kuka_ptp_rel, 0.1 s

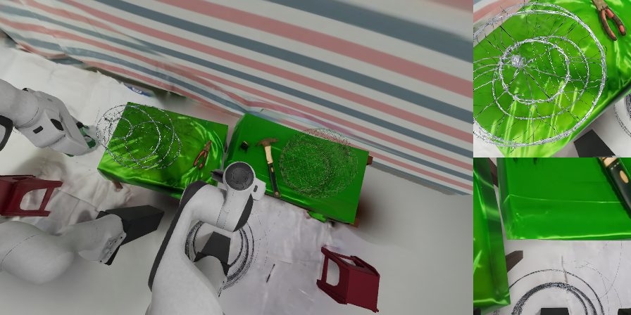R joints 0 -11 2 -149 0 136 48, 420 -258 221, -3 0 -100, -2 -100 0, 78. L joints -5 -30 5 -141 2 113 77, 394 276 384, 4 -1 -100, -54 -84 -1, 45. Camera 384 -265 900, 20 7 -98, 36 -93 0

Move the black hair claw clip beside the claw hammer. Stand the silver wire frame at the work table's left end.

R: PTP_REL {A1 0.11, A2 2.69, A3 0.11, A4 1.78, A5 -0.02, A6 1.14, A7 0.27}
L: PTP_REL {A1 -0.69, A2 1.27, A3 0.78, A4 1.66, A5 0.15, A6 -0.34, A7 3.90}
